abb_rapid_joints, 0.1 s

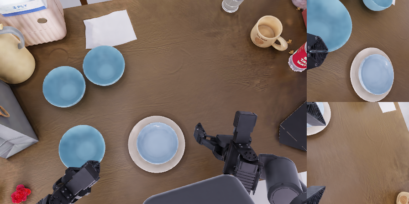R joints 35 -32 10 -151 -74 35 -67, 280 -177 134, 61 0 -79, -24 -95 -19, 108. L joints 55 51 12 -155 -1 48 -30, 233 207 117, 40 -40 -82, -85 -49 -18, 3. Camera 155 44 1114, 23 -5 -97, -19 -98 0
T_ROB_R: MoveAbsJ [34.7,-32.0,10.4,-150.8,-73.7,34.8,-67.5], vmax, fine, tool0;
T_ROB_R: g_MoveTo 108.0;
T_ROB_L: MoveAbsJ [55.2,51.2,11.8,-155.3,-0.9,47.8,-29.8], vmax, fine, tool0;
T_ROB_L: g_MoveTo 3.1;

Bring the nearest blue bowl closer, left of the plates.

T_ROB_R: g_MoveTo 107.9;
T_ROB_L: MoveAbsJ [73.7,44.6,24.8,-152.3,-4.1,32.1,-31.3], vmax, fine, tool0;
T_ROB_L: g_MoveTo 0.0;
